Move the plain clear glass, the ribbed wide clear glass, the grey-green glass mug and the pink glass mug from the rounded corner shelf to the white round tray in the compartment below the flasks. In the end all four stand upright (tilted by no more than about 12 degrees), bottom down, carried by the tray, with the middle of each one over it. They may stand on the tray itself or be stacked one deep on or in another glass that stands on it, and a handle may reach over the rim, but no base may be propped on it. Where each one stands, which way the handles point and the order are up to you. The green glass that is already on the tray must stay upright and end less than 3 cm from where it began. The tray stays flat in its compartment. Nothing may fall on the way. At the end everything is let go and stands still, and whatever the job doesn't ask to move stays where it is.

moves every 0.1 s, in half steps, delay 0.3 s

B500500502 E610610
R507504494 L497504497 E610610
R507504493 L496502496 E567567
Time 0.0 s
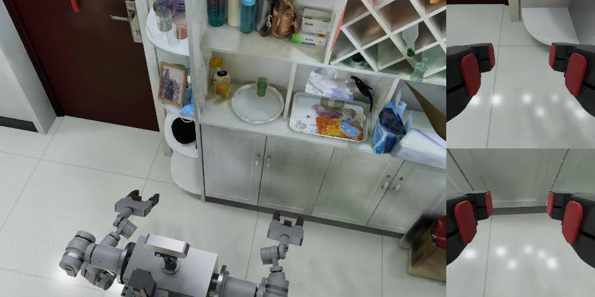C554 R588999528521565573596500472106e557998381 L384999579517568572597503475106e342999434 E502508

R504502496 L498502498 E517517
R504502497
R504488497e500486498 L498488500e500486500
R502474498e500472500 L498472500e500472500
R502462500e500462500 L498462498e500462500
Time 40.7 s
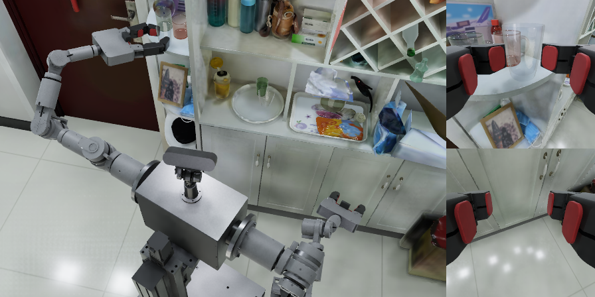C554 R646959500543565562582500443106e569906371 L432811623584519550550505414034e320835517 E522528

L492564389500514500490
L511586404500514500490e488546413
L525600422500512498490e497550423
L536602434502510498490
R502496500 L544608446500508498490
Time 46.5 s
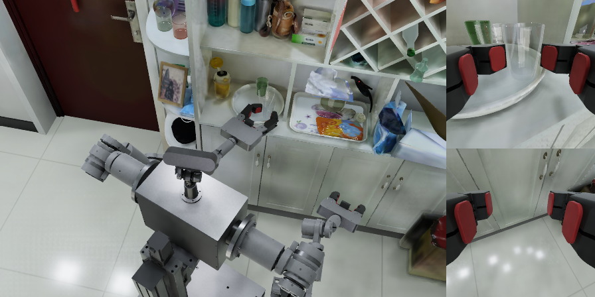C554 R645960501543565562582500443106e569906371 L554922613561517577578505437034e420893516 E522528

L500498500500500500540
L500498500500500500515
L500496500500500500516
hold
hold
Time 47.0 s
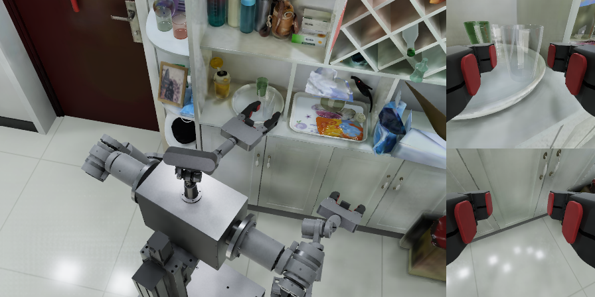C554 R645960501543565562582500443106e569906371 L554922613561517577578504437102e419893516 E522528

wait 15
L493496493
L487494484
L471492465
L459488449
L431488441498512502500
L410482437498524502500
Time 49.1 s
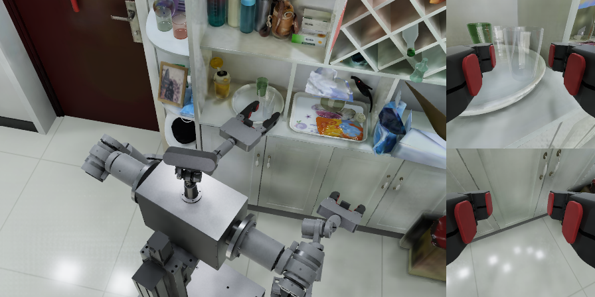C554 R645960501543565562582500443106e569906371 L552920610561516577578504437106e415894515 E522528

L388484439498536502500e292504520
L377482446498544502500e270462535
L373478446500544502500
L373478446500540502500
L375478440500536502500
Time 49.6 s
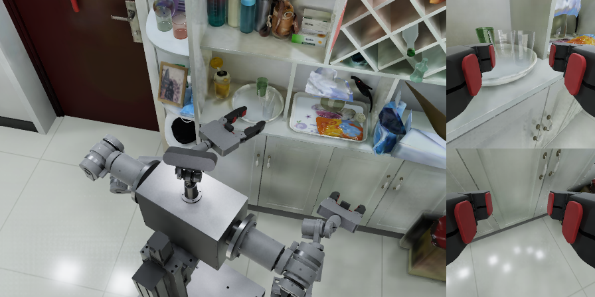C554 R646960500543565562582500443106e569906371 L531915595576517563563505423106e381900514 E522528

L375482440501532504500
L373488438498524502500
L374478442498518500500e450480396
L377466447498514500500
L377456457500510500500
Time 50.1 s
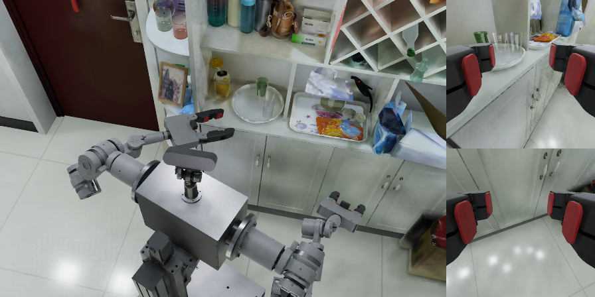C554 R645959501543565562582500443106e569906371 L497909582591518536536506407106e342890500 E522528

L380440471500508500500
L384428483
L391416495
L396412503
L405402515
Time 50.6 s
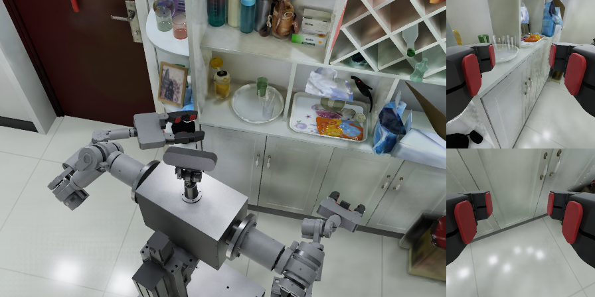C554 R645959501543565562582500443106e569906371 L465898572595518527527505404106e329881481 E522528

L410398520500498500500
L415392525500494500500
L420392528500494500500
L423390534500494500500
L426388535500494500500
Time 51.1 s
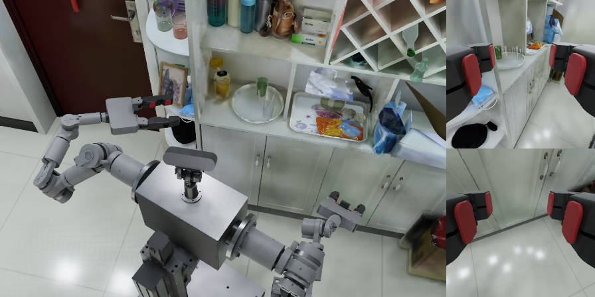C554 R645959501543565562582500443106e569906371 L439873576594518529528505404106e321868478 E522528

L428388537500494500500
L429390541500494500500
L433394550500492500500e485440548
L438396557500490500500e491440555
L445402572500488500500
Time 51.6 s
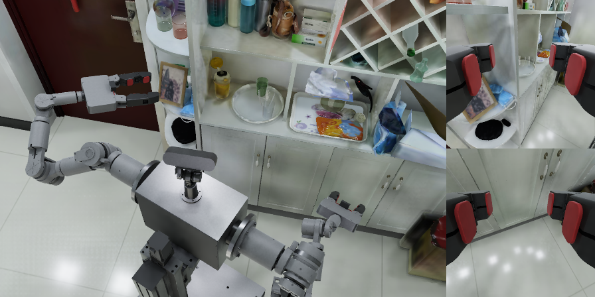C554 R645959501543565562582500443106e569906371 L418845586592518535534505406106e316857486 E522528

L451406583500488500500
L463420599498486500500
L475428609500484500500
L488446615500484500500
L498460615500484500500
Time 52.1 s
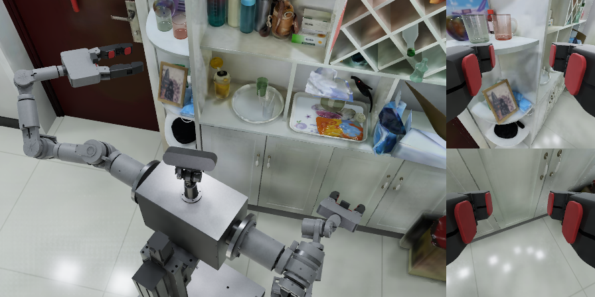C554 R645959501543565562582500443106e569906371 L402819605588517545545505411106e316844502 E522528

L505474597500486502500
L507482578500488502500
L508490549500492500500
L506494531
L503496514
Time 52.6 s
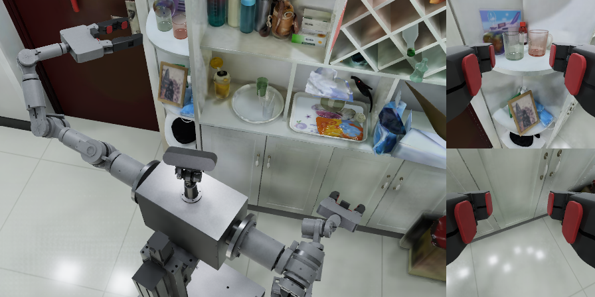C554 R645959501543565562582500443106e569906371 L400809632581518556556506418106e321835519 E522528

L501498504
hold
hold
hold
hold
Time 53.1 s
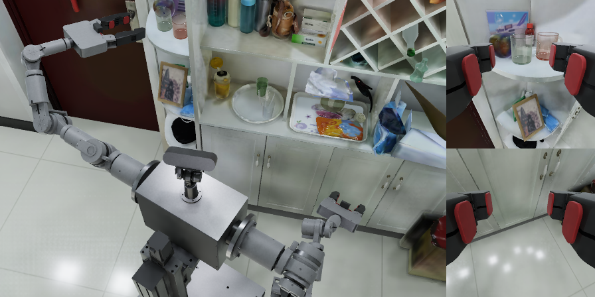C554 R646959501543565562582500443106e569906371 L402808638579517559559505419106e323833522 E522528

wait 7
L507496505
L514496509
L531498522
L546498534
L562500545500498500500
L571500551
L571500551
L567500550
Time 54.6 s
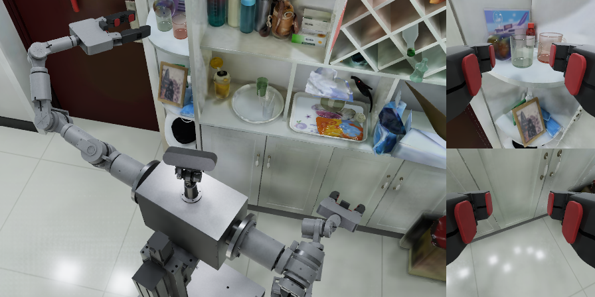C554 R645959501543565562582500443106e569906371 L408808644579517559559505419106e325832525 E522528

L551500539
L538502529
L526498519
L519498513
L509496506
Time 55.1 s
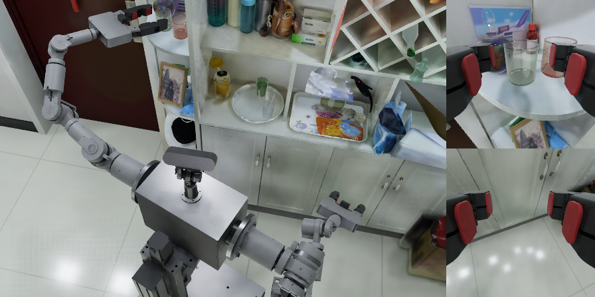C554 R645959501543565562582500443106e569906371 L425809655579518559559505419106e331828532 E522528

L503498504
hold
hold
hold
L500496500
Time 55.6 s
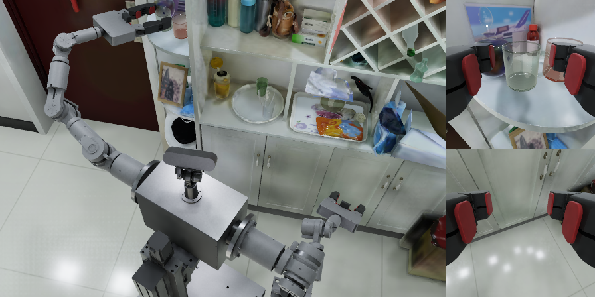C554 R645959501543565562582500443106e569906371 L428809658579517559559505419106e333827534 E522528

L500496500
hold
hold
L500496500
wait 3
L500496500500500500460
L500496500498500500460
L500496500498498500460
L500496498500500500460
L500498500500500500460
L500496500500500500460
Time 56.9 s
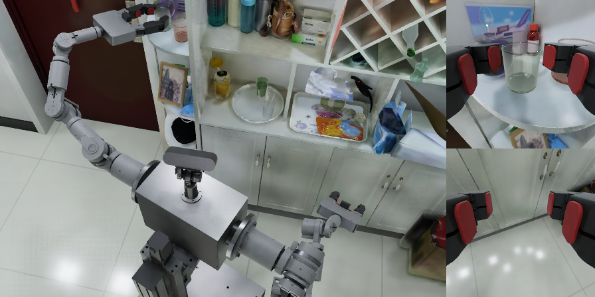C554 R645959501543565562582500443106e569906371 L428809658579518559559505420059e334827535 E522528

L500496500500500500462
L502498500500500500462
L500498500500500500462
L500488500
L500480500
L500472500
L500470500
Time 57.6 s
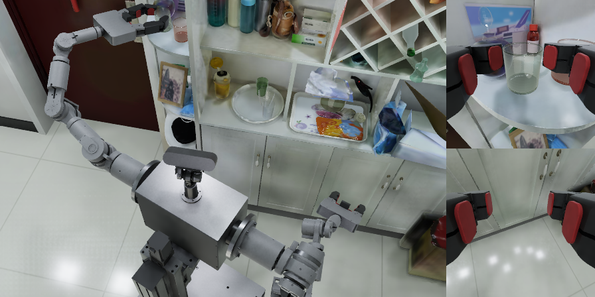C554 R645959501543565562582500443106e569906371 L428809658579518559559505420050e334827535 E522528

L502478500
L500490500
hold
hold
hold
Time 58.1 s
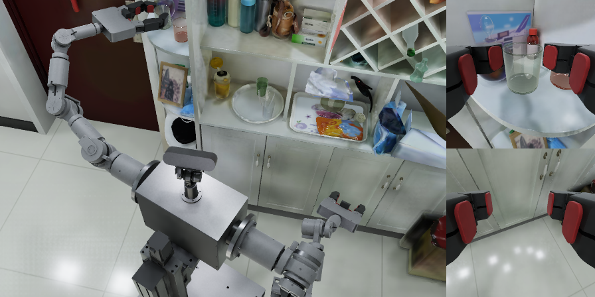C554 R645959501543565562582500443106e569906371 L429806658579519559559505420050e335825536 E522528

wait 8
L493496493
L485496487
L466492472
L449490459
L439490433500502498490
L439492410500506498490
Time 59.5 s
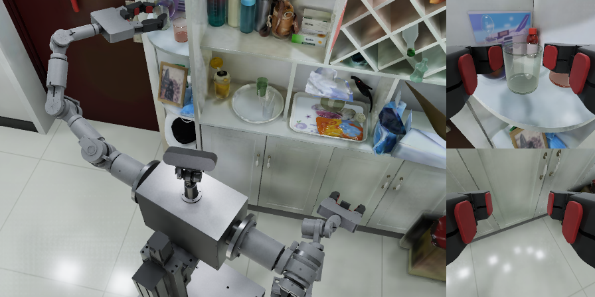C554 R646959500543565562582500443106e569906371 L426805656579519559559505420050e334826534 E522528

L451496388500512500490
L462502373500514500490
L475518366500514500490
L482530369500514500490
L497546376500516500490
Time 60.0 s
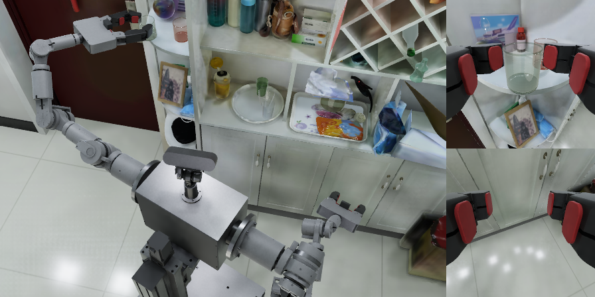C554 R646959500543565562582500443106e569906371 L413804634582518554554505416050e325832524 E522528

L509562382500516498490
L522578396500514498490e486562423
L532586408500512498490e495566427
L544592424500510500490
L551600437500510500490
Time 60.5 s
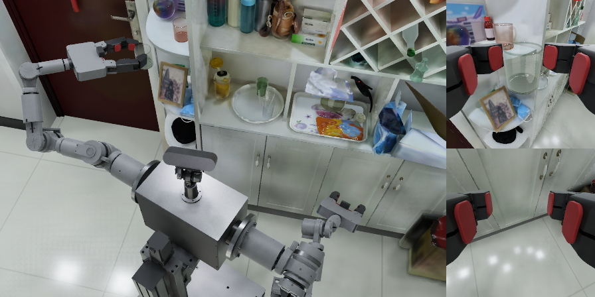C554 R645959501543565562582500443106e569906371 L412817600589518542542505409050e317845505 E522528

L557606450500508498490
L561606459500506498490
L564608465500506500490
L564608465500506500490
L567608466500506500490
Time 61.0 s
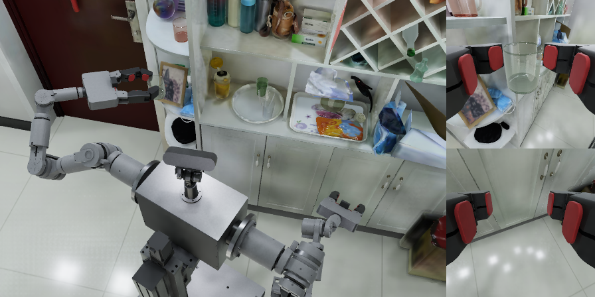C554 R645959501543565562582500443106e569906371 L425844583592518534533505406050e317860487 E522528

L569608470500506500490
L576604475
L583600475500504498490
L593592484
L600588492e527536513
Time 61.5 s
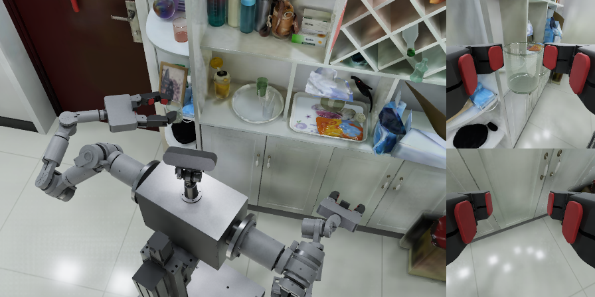C554 R645959501543565562582500443106e569906371 L443874574594518528528505404050e323872478 E522528

L611572504e528534527
L617562513500496502490
L622536529502492502490
L626518540502490500465
L620504558502484500465
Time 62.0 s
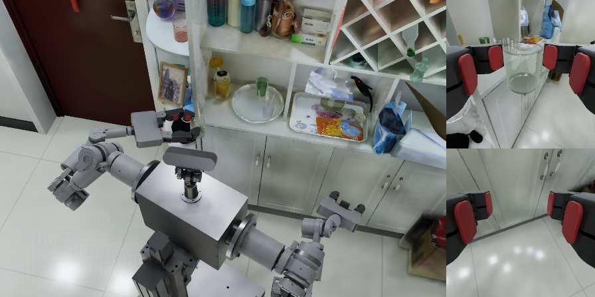C554 R645959501543565562582500443106e569906371 L469898572595518527527504404049e331882482 E522528

L614494569502480500465
L596490585502470500490
L582490596504462501490e577424703
L555512624501450504490e629504617
L548520627499446506490e664566543
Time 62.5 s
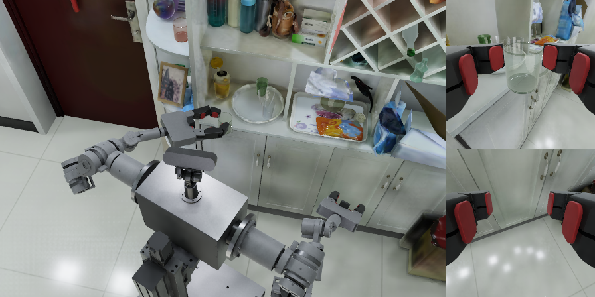C554 R645959501543565562582500443106e569906371 L501902584590517540540503408046e341885508 E522528

L543500604498452502490
L537494593498456498490
L535496595500460498490e657550458
L537498595502466498490e651530458
L538500578500480498490
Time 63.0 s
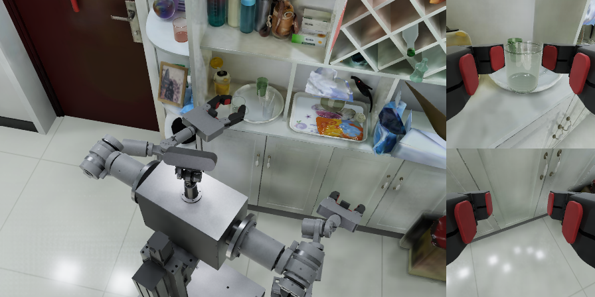C554 R645960501543565562582500443106e569906371 L515904611567518572573505432045e372888530 E522528

L538500566500492500490
L526498546
L518496527
L510496510e513496495
L505494503e507500493
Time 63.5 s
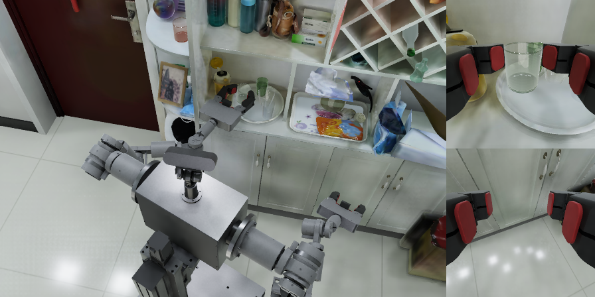C554 R646960501543565562582500443106e569906371 L523906633550518585585505448045e400893526 E522528

L502494500
L502496500
L500496500
L500496498
L500496500
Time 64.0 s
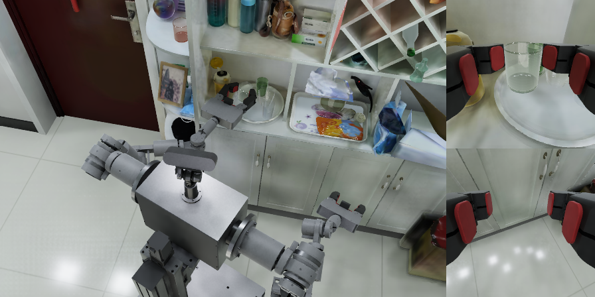C554 R646960501543565562582500443106e569906371 L525906635550518585585505448045e403892526 E522528

L500496500
L502496500
hold
L500496500
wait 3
L500506500
L498514500
L496526503
L497538505
L498532502
L500520500
L500506500500500498540
L500498500500500500540
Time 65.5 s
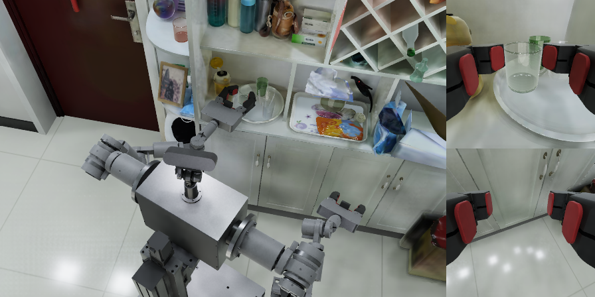C554 R646960501543565562582500443106e569906371 L524913636550518585585505448045e402893525 E522528

L500496500500498500540
L500498500500500500530
L500498500500500500540
L500498500500500500511
hold
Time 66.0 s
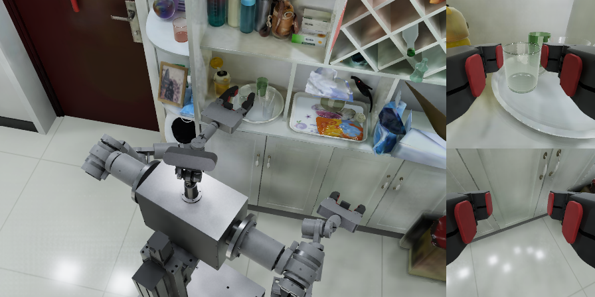C554 R646960501543565562582500443106e569906371 L525915636550518585585505448088e403893525 E522528

L500498500500500500505
L498496500
L500496500
hold
L500496500
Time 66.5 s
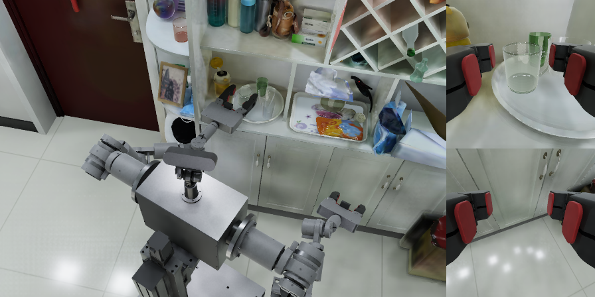C554 R646960501543565562582500443106e569906371 L525915636550517585585505448106e402894524 E522528

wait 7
L500496500
hold
hold
hold
L500496500
hold
L496494491
L491494484
L478492464
L466488444
L461484418500514500500
L460482402500526500500
L462484393498540502500
L468482392498550502500e326450517
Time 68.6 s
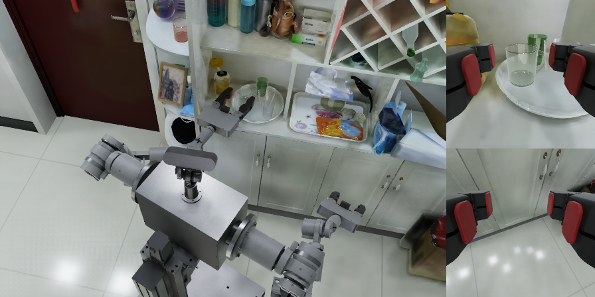C554 R646960500543565562582500443106e569906371 L520911626552517584584504447106e394896522 E522528

L459482388500554502500e324426507
L446482386500552502500
L428484388500548502500
L413488393500544502500
L391500408501532504500
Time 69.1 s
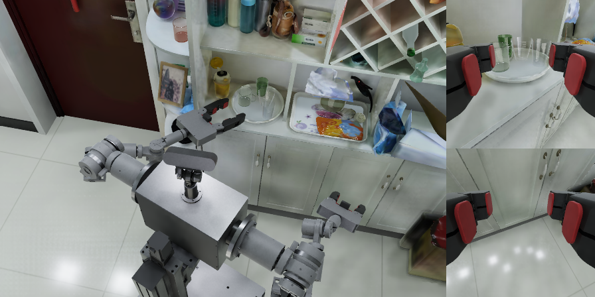C554 R646960500543565562582500443106e569906371 L510906598580517557557504418106e355889520 E522528

L376496421498522502500e461502357
L372480442498514500500
L375466456498510498500
L378446473500506498500
L383430485
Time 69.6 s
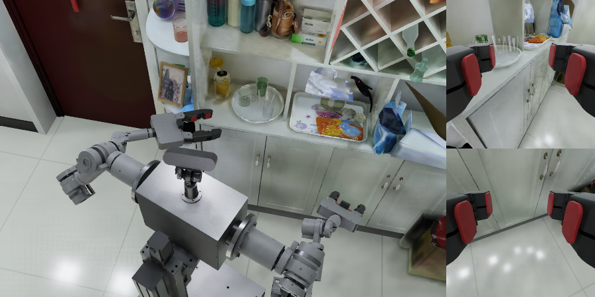C554 R645959501543565562582500443106e569906371 L483903576593518531530505405106e334886490 E522528

L392416499e460440475
L402408508e464442491
L409400516498498500500
L414394521498496500500
L422390528500496500500
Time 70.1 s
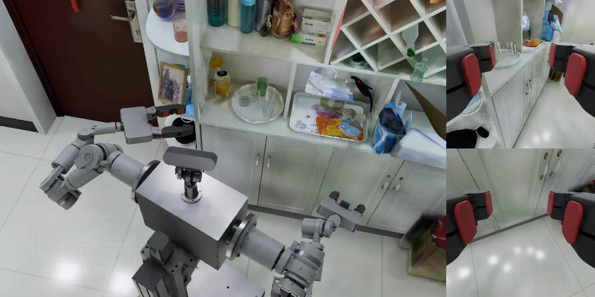C554 R645959501543565562582500443106e569906371 L453886572595517528527505404106e324874477 E522528

L427388531500494500500
L431386534500494500500
L434386536500494500500
L436386539500494500500
L437388543500494500500
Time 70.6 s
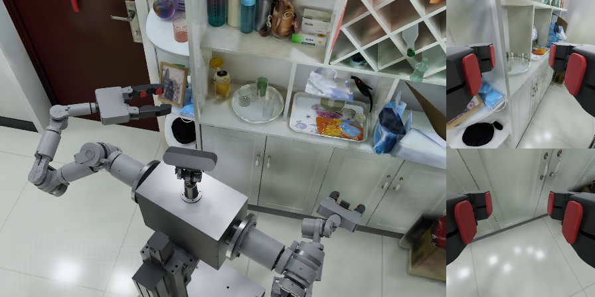C554 R645959501543565562582500443106e569906371 L431858580593517532532504405106e318862480 E522528

L442390555500494500500
L445392564500494502500
L457400580500494502500
L467410590
L481426600500498500500
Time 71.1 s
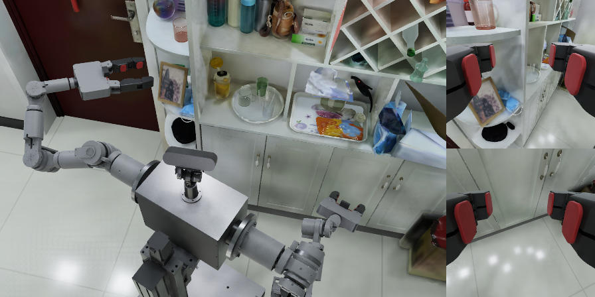C554 R645959501543565562582500443106e569906371 L413829593591517538538504408106e315850494 E522528

L494444603500498500500
L505462589
L513476573
L509488547
L508494529
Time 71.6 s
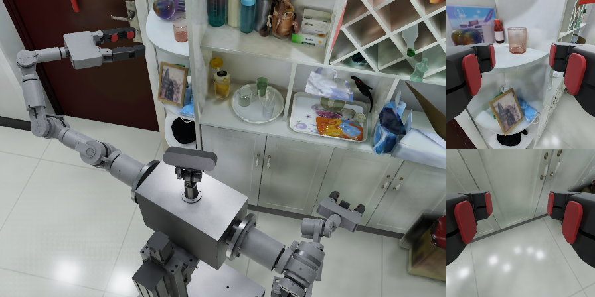C554 R645959501543565562582500443106e569906371 L407810618589517542541505409106e322835519 E522528

L504496511
L503496504
hold
hold
L507498503
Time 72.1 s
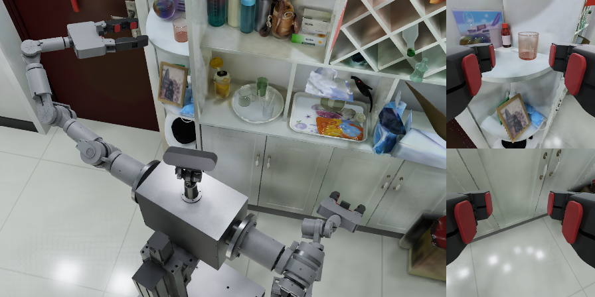C554 R646959501543565562582500443106e569906371 L409808628589517541541505409106e328829528 E522528

L515500505
L535504511
L552508516500502500500
L569512521500504500500
L582514524500506500500
L587516525
